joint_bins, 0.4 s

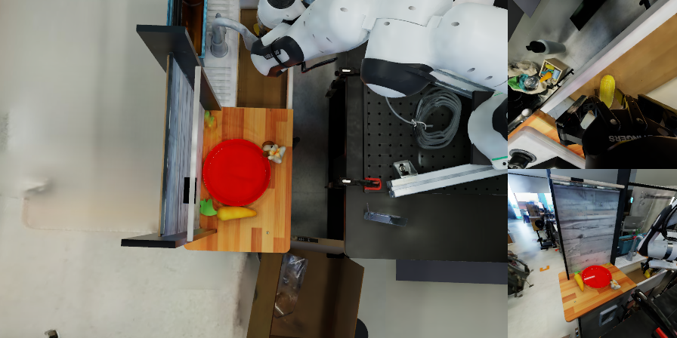R joints -12 78 -13 -88 36 169 -12, 540 -294 -64, 6 -11 -99, 60 80 -5, 45. Camera 547 225 1275, 1 -9 -100, -100 -7 0

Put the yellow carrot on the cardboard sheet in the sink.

130 112 126 112 129 127 126 129
